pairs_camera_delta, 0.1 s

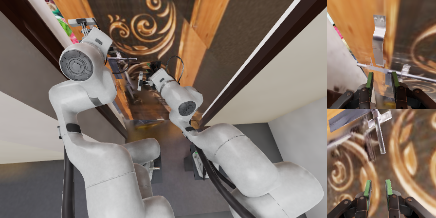R -74 -213 704, -47 -62 62, 18 -76 -62, 30. L -285 -257 603, -26 -46 85, 96 -24 16, 37. Camera 1610, 4 -42 -91

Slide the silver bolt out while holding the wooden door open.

R: position x=-28 y=-14 z=-3 rotation rx=+2.9 ry=+0.9 rz=-5.1 grip=+1 | L: position x=-4 y=-14 z=-8 rotation rx=+1.4 ry=-1.0 rz=-1.3 grip=+1
